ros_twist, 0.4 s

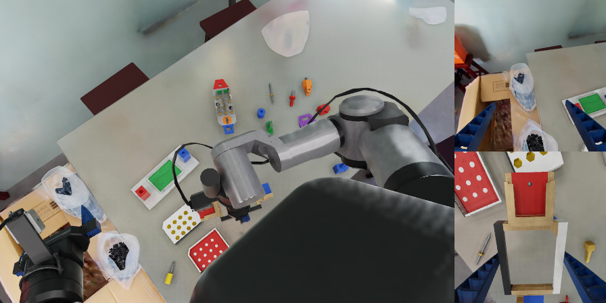R 258 -126 73, 0 0 -100, 93 -37 0, 86. L 437 217 239, 80 -12 -58, -15 -99 0, 101. Camera 142 -1 886, 28 -23 -93, -64 -76 0

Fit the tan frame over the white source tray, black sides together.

right_twist: {linear: {x: 0.069, y: 0.195, z: -0.012}, angular: {x: -0.01, y: -0.01, z: 0.36}}
right_gripper: {position: 0.073}
left_twist: {linear: {x: 0.000, y: 0.000, z: 0.000}, angular: {x: 0.00, y: 0.00, z: 0.00}}
left_gripper: {position: 0.101}
